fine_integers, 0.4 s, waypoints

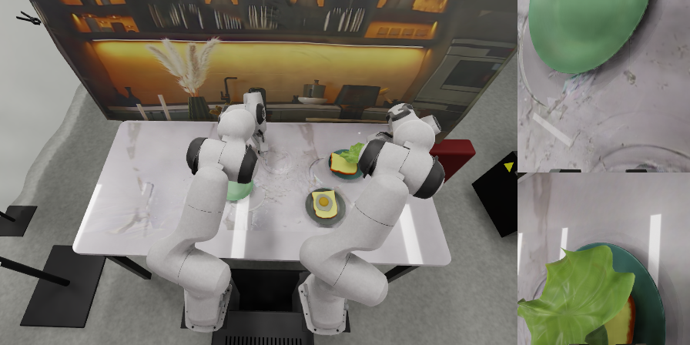R 585 -490 120, 10 60 -79, 4 -80 -60, 8. L 593 26 92, -53 -13 -84, 80 26 -54, 22. Camera -199 -8 1183, 53 3 -85, 2 -100 -2
58534,-48987,11995,-24877,-107,-1467,772,59317,2620,9205,-15993,-21824,6149,2218

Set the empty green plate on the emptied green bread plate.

58529,-48996,11994,-24883,-107,-1476,596,57348,11607,9882,-19060,-19043,5383,2298
